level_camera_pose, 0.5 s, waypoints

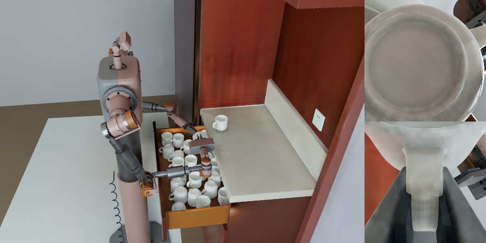R 104 1174 1555, -8 18 98, -99 12 -10, 9. L 91 1208 1622, 60 2 -80, -54 -73 -42, 78. Camera 1440, 0 56 83, 100 0 0
R526794639492518598401512490009 L523802656560502420446427458078

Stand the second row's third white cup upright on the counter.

R526791638488524596404521483000 L518803661559506420446429455078
